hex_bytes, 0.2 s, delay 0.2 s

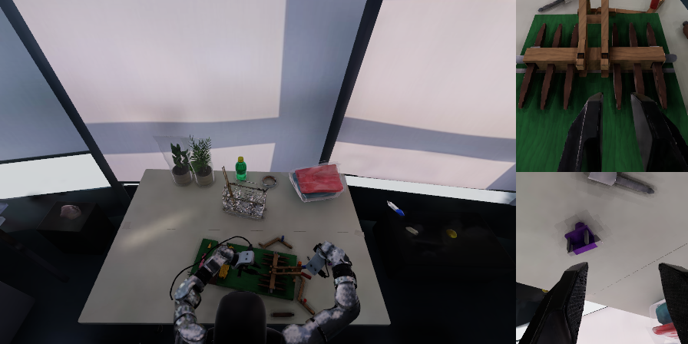R 296 963 447, 15 93 34, -72 -14 68, 50. L 30 1001 395, 85 50 -15, -17 0 -98, 21. Camera 1073, 2 73 69, 100 -3 0

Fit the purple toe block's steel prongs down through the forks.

7F979787D7D37A27025F8800800800800800800BD4
